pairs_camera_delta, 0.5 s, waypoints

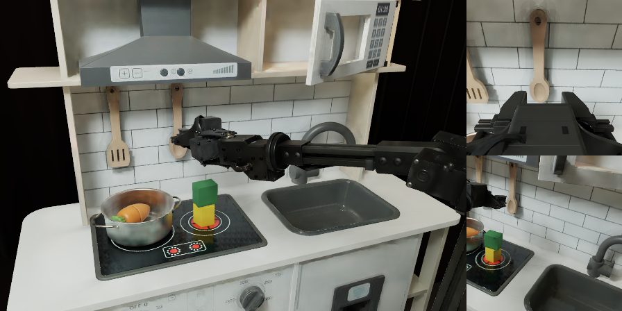R -64 -35 670, -38 -17 91, 93 -12 36, 34. Camera 391, 3 -92 -38

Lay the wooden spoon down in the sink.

position x=-19 y=-11 z=+25 rotation rx=+10.9 ry=-0.3 rz=+5.0 grip=-1
